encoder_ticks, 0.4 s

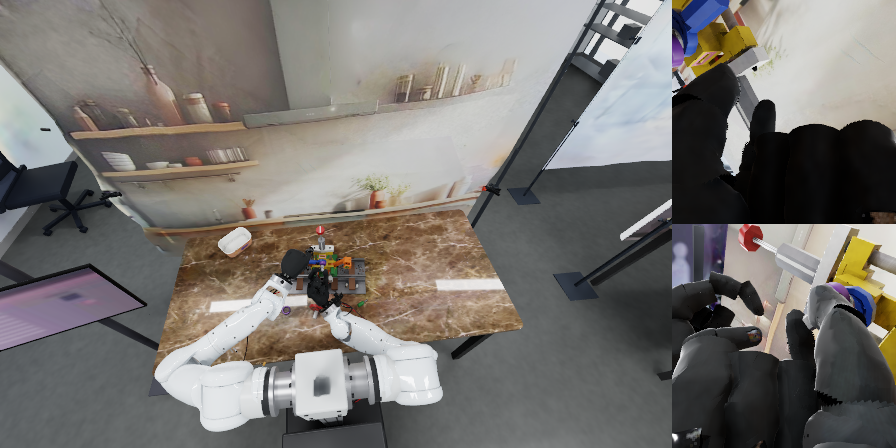R joints -77 -69 30 -85 154 18 40, 445 -10 254, 93 -29 22, -15 -85 -51, 9, tips 17 -134 201, 20 -150 184, -24 -127 100, -12 -128 91, 9 -120 81. L joints 64 -40 -40 -124 70 21 -6, 467 42 327, 54 -46 -70, 70 -21 68, 24, tips -22 127 202, -12 153 193, -28 125 101, -16 123 93, 2 118 87. Camera -116 -40 1262, 62 -4 -79, -9 -100 -2
1175,1266,2385,1077,3804,2257,2502,9,17,-134,201,20,-150,184,-24,-127,100,-12,-128,91,9,-120,81,2774,1598,1590,633,2845,2289,1983,24,-22,127,202,-12,153,193,-28,125,101,-16,123,93,2,118,87

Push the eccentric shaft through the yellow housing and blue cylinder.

1173,1153,2402,1198,3793,2427,2626,0,16,-134,202,20,-151,184,-24,-127,100,-12,-128,91,9,-120,81,2774,1598,1590,633,2845,2289,1983,27,-22,128,202,-12,152,192,-28,125,101,-16,123,93,2,118,87
